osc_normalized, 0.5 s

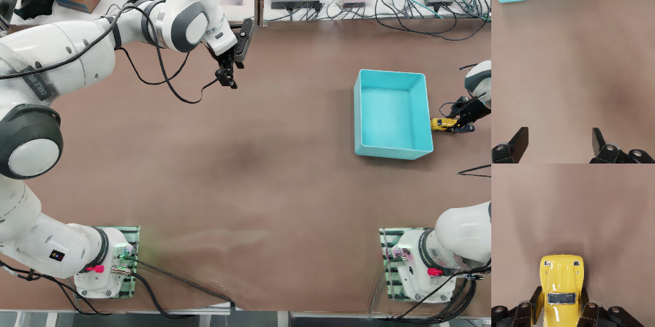R 460 -718 22, 2 17 -99, -99 10 0, 43. L 508 71 266, -8 -30 -95, -97 25 1, 70. Camera -65 20 1048, 34 3 -94, 1 -100 -3

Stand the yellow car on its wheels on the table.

[-0.005, -0.003, 0.001, 0.000, 0.000, 0.000, -0.47, 0.000, 0.002, 0.000, 0.000, 0.000, 0.000, -0.65]
